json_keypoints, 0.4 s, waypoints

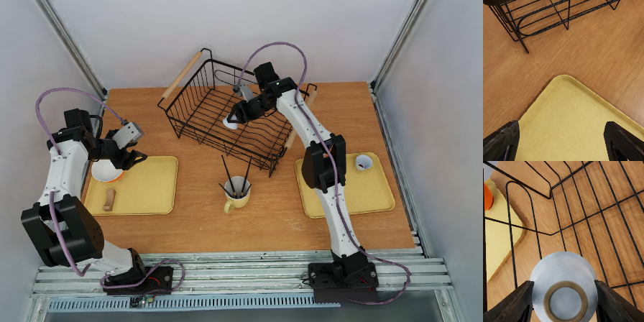R 486 11 149, 9 73 -68, 62 -58 -53, 44. L 350 305 181, 42 -50 -76, -79 -61 -4, 63. Camera -130 -22 951, 49 1 -87, -2 -100 -2
{"right": {"points": [475.3, -76.3, 231.2, 466.5, 29.3, 166.5, 505.8, -7.6, 132.4]}, "left": {"points": [299.1, 365.6, 271.2, 316.4, 280.1, 178.9, 382.6, 330.6, 182.1]}}

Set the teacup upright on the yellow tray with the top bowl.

{"right": {"points": [476.4, -88.2, 242.0, 469.1, 28.9, 206.6, 488.8, 7.1, 165.9]}, "left": {"points": [319.2, 333.9, 299.9, 337.6, 225.2, 232.3, 416.9, 280.1, 234.4]}}
